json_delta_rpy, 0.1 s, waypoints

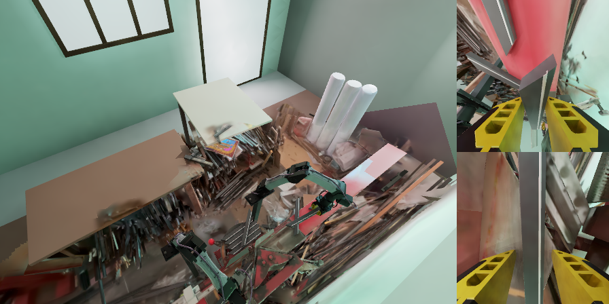R 356 -173 14, -8 24 -97, 97 26 -1, 53. L 320 486 104, -5 -32 -95, 99 -11 -1, 28. Camera 496 -287 1349, -54 36 -76, 55 83 0

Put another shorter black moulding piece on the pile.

{"right": {"position": {"x": 0.6, "y": -0.5, "z": 0.7}, "rotation": {"roll": 0.1, "pitch": 0.1, "yaw": -0.3}, "grip": 0.11}, "left": {"position": {"x": 0.4, "y": 0.4, "z": 0.7}, "rotation": {"roll": 0.0, "pitch": -0.2, "yaw": 0.3}, "grip": 0.00}}
